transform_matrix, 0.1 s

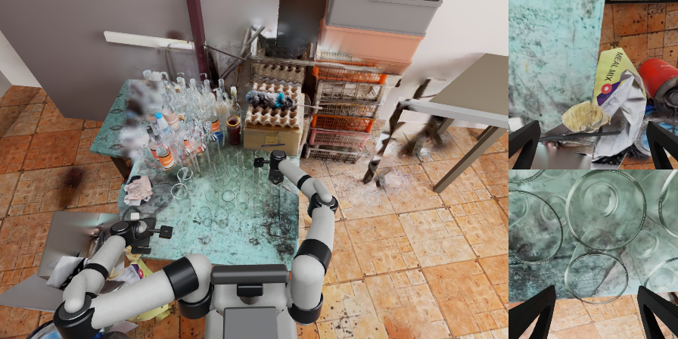R 560 -140 134, -1 0 -100, 97 -24 -1, 69. L 241 384 197, 1 -1 -100, -100 2 -1, 89. Camera -185 5 1291, 56 -3 -83, -4 -100 1
right matrix: 0.237 0.971 -0.010 0.560 0.971 -0.237 -0.001 -0.140 -0.004 -0.010 -1.000 0.134; gripper: 0.069
left matrix: -0.025 -1.000 0.007 0.241 -1.000 0.025 -0.007 0.384 0.007 -0.007 -1.000 0.197; gripper: 0.089

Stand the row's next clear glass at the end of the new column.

right matrix: 0.237 0.971 -0.002 0.561 0.971 -0.237 -0.003 -0.140 -0.003 -0.001 -1.000 0.127
left matrix: -0.025 -1.000 0.007 0.240 -1.000 0.025 -0.008 0.384 0.007 -0.007 -1.000 0.196
